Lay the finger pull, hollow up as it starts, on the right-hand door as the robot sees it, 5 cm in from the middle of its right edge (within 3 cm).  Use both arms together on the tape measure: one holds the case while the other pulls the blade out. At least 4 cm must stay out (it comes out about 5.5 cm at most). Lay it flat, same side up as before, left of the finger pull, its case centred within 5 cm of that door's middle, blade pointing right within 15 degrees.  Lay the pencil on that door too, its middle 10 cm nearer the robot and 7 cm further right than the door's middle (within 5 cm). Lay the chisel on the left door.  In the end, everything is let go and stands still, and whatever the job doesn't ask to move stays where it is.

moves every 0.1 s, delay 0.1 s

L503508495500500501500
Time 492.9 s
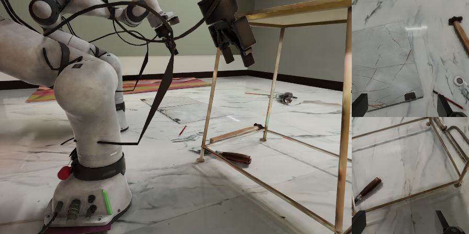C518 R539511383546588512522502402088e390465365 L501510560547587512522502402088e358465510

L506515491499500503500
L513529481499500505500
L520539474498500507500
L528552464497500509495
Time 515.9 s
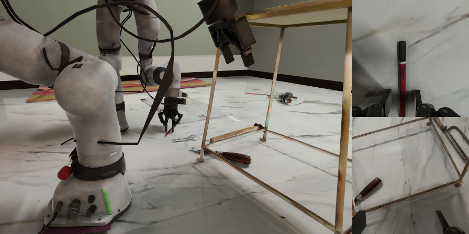C518 R539511383546588512522502402088e390465365 L491607516494598480596500471033e442442523

hold
hold
L499499500500501500467
L499499500500501500467
L499499500500501501471
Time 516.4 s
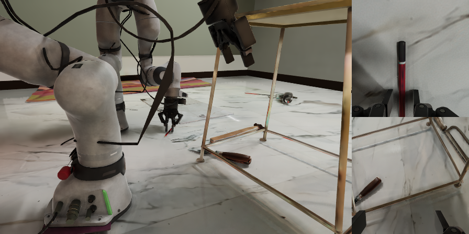C518 R539511383546588512522502402088e390465365 L492607516494598480596500471024e442442524

L498499500500501501482
L498500500500500501492
L497500500500499501494
L497500500500499501494
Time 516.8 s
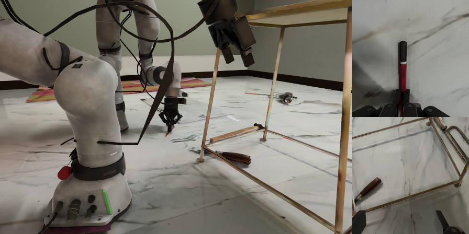C518 R539511383546588512522502402088e390465365 L492607516494598481595500470007e441442524

L497500499500499501494
L498500500
hold
hold
hold
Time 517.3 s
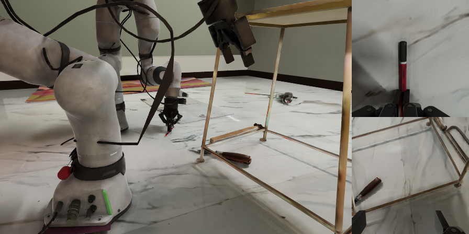C518 R539511383546588512522502402088e390465365 L492607516494598480596500471007e441442524

L499490500
L499481500
L500463503
L502447505
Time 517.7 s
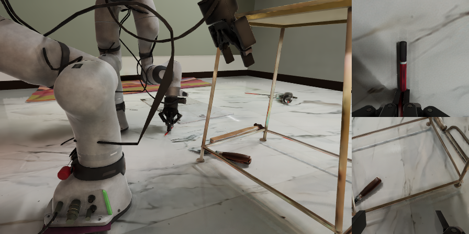C518 R539511383546588512522502402088e390465365 L491605515492598480596502471007e437441523

L507438522500497498494
L511434537500495497494
L517451557500493497494
L522469569500492498494
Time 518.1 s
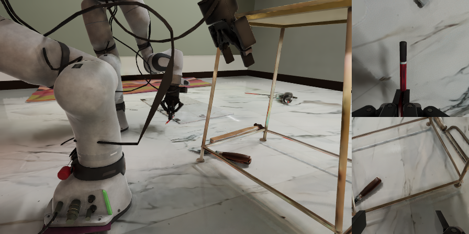C518 R539511383546588512522502402088e390465365 L493589522493598480596502473007e420438523

L527486575500492499494
L531497576499493500494
L535503577498494500494
L537506579498494501494
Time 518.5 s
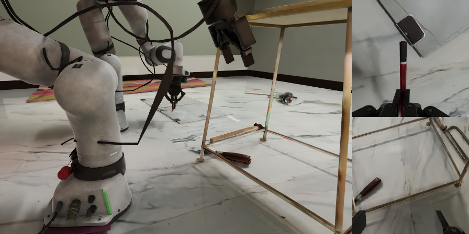C518 R539511383546588512522502402088e390465365 L498582544498598481599499484007e417438525

L538510580498495501494
L539512582498495502494
L538520579498495502494
L537528577499496502494
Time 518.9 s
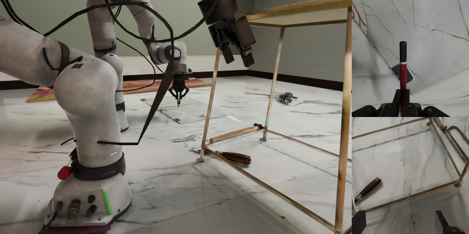C518 R539511383546588512522502402088e390465365 L506581567500598480600499493007e429440533

L530543556
L524554537499500501494
L519555519
L518551510
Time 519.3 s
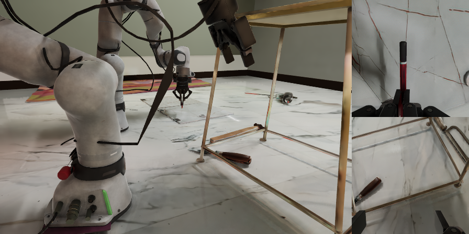C518 R539511383546588512522502402088e390465365 L511590583498598480600502498007e442444542

L516539506
L516529505499502497494
L516522504500502497494
L516519504500502496494
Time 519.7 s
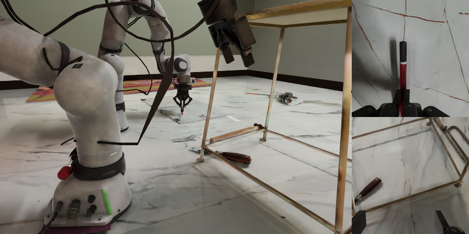C518 R539511383546588512522502402088e390465365 L511600584496598479600503498007e450448547

L516516504500501496494
L515513504500501496494
L514511504500501497494
L514510504500501497494
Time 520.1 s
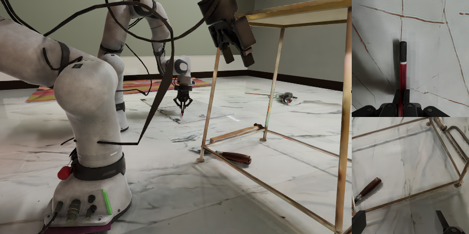C518 R539511383546588512522502402088e390465365 L512601584496598479600503498007e452450547

L513510504500501497494
L513510503500501497494
L511509503500501497494
L507507502
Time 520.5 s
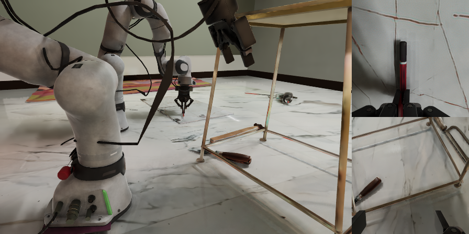C518 R539511383546588512522502402088e390465365 L514603584498598479600501498007e453450548

L504504502
hold
hold
L499497499
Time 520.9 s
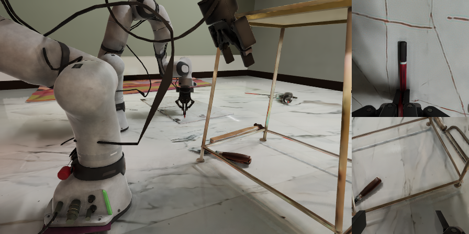C518 R539511383546588512522502402088e390465365 L515605585499598479600500497007e455452549

L499497499
L499498498
L499498498
L499498499
L498498499
L498498499
L498498499
L498498499500500500517
L498498499500500500517
L497499498500500500516
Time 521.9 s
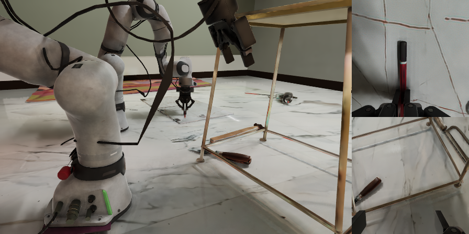C518 R539511383546588512522502402088e390465365 L516604585500598479600500497013e455452549

L497500498500500501505
L498500499
hold
hold
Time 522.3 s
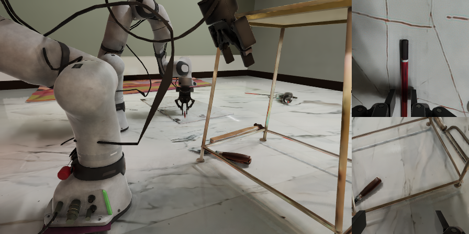C518 R539511383546588512522502402088e390465365 L515604585499598479600500497023e454451549

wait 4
L499489500
L499479500
L499460492500498501500
L499446483500496501500
L499445459500491502505
L499450437500486502505
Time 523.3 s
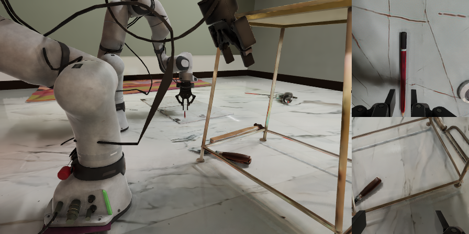C518 R539511383546588512522502402088e390465365 L517594583500598479600500499024e449447545

L498467419500483503507
L497481409500481503500
L497493407500479503506
L499498409500478502500
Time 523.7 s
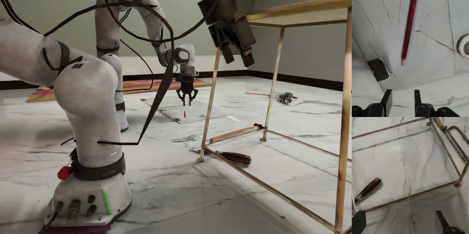C518 R539511383546588512522502402088e390465365 L517584560499598478599504515032e437441535

L502502412500477501507
L503502413500477501500
L505503413500477501506
L506503413500477501500
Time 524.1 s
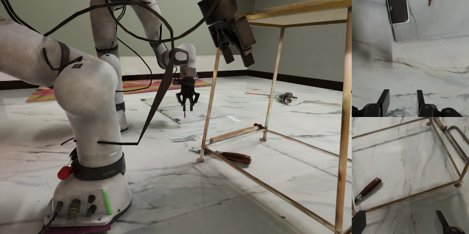C518 R539511383546588512522502402088e390465365 L517584532500598478593508536039e432440528

L507503413499476501507
L507504414499476501500
L508505414498477500506
L509507413498477501500
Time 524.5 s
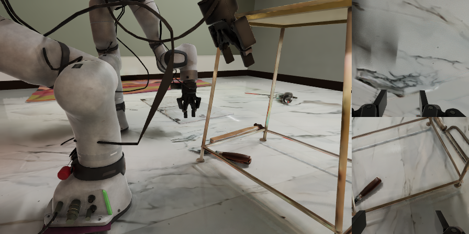C518 R539511383546588512522502402088e390465365 L518585504503598478583510555046e431440522

L509510413498477501507
L511511412497477501500
L513511420497479501505
L514511429497482501500
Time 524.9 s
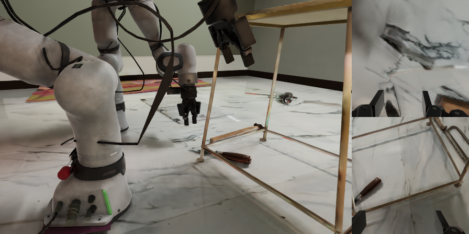C518 R539511383546588512522502402088e390465365 L517585479507597478569511572053e434440518

L514510447497487501500
L514509460497490501500
L513508475498493501500
L512506485499496500500
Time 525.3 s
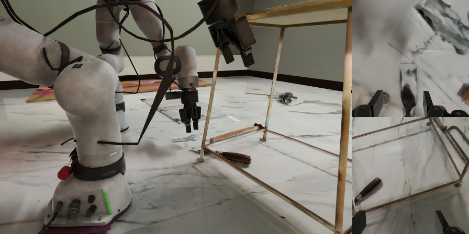C518 R539511383546588512522502402088e390465365 L518587464509597478559513580056e439442515

L510505490
L509504493
L508504494
L508504494
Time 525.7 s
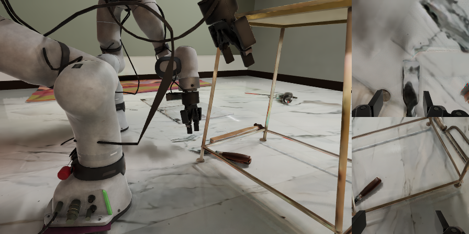C518 R539511383546588512522502402088e390465365 L519587462509597478557513581056e441443514

L507504494
L505503496
L503502498
hold
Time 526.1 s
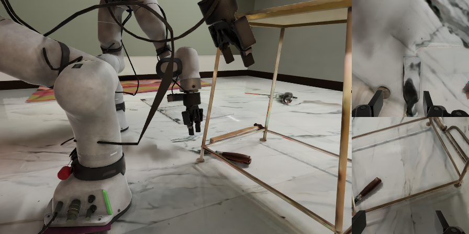C518 R539511383546588512522502402088e390465365 L521588461510597477557513581056e443443514

hold
hold
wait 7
L502506500502501501500
L504514499505502501500
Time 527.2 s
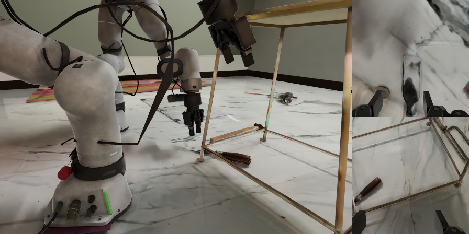C518 R539511383546588512522502402088e390465365 L521589461510597477557513581056e444444514

L506523498507502502500
L508531495508502503500
L510537493507502503500
L510540492506502503500
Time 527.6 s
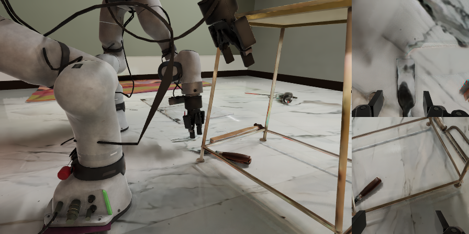C518 R539511383546588512522502402088e390465365 L522593461509598484559507580056e447446512

L508537492504500503500
L507533494502499502500
L507527496
L506523497e513514479
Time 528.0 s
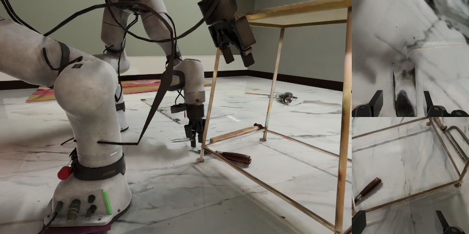C518 R539511383546588512522502402088e390465365 L523601460507599488561505579056e453450505

L505516498e508511482
L504511496
L503508496
L503507498
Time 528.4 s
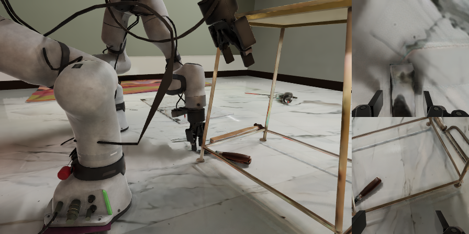C518 R539511383546588512522502402088e390465365 L524605459507599489559505580056e455452502

L503507500
L502507500
L502506500
L501504499
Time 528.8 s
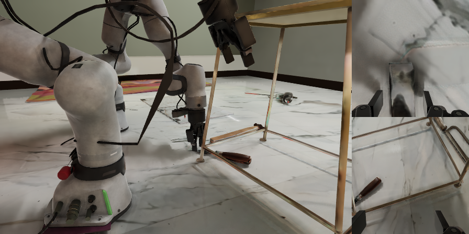C518 R539511383546588512522502402088e390465365 L524606459507599489560505580056e456453501

L501502499
hold
hold
hold
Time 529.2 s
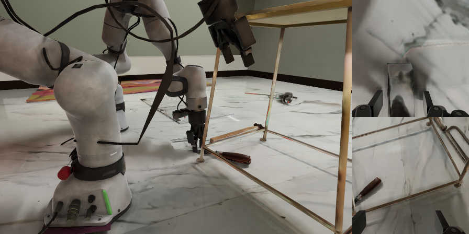C518 R539511383546588512522502402088e390465365 L525607459506599488560505580056e457453500

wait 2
L499499500500500500460
L499499500500500500460
L499499500500500500460
L499499500500500500460
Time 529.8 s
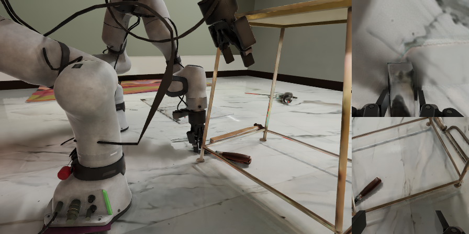C518 R539511383546588512522502402088e390465365 L525607459506599488560505580038e457453500

L499499501500500500466
L499499501500500500466
L499499501500500500466
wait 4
L497497504501501501490
L495495508501502502490
L491495516501505502490
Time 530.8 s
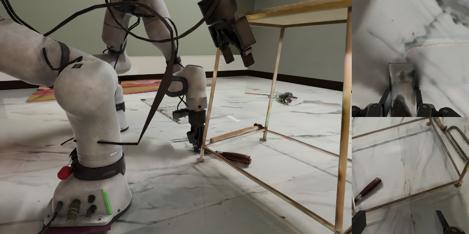C518 R539511383546588512522502402088e390465365 L525607459506599488560505580035e456453500

L487495523501507502490e488491505
L481496532501509502490e486489510
L477496537501510502490
L473496541501510502490
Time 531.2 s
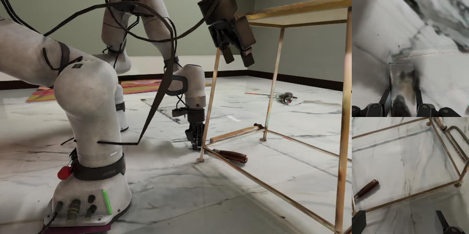C518 R539511383546588512522502402088e390465365 L523607465506599489565505576035e455452502

L472495544500510501490
L471495547500510501490
L471495547499510500490
L472495545499509500490
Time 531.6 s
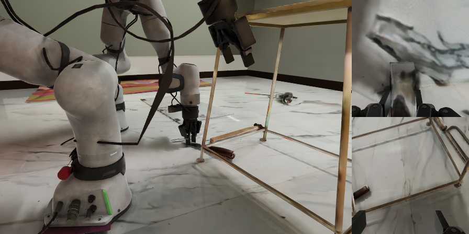C518 R539511383546588512522502402088e390465365 L517607478503599489572505569035e452449507

L473495542499509500490
L475495539500508499490
L477495536500507499490
L480496531500506499490
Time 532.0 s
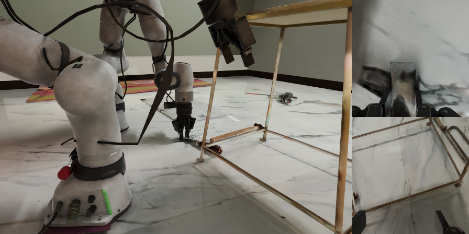C518 R539511383546588512522502402088e390465365 L510607491501599489578506563034e449446513

L482496526499505499490
L487496520499503499490
L490496515499503499490
L494496508
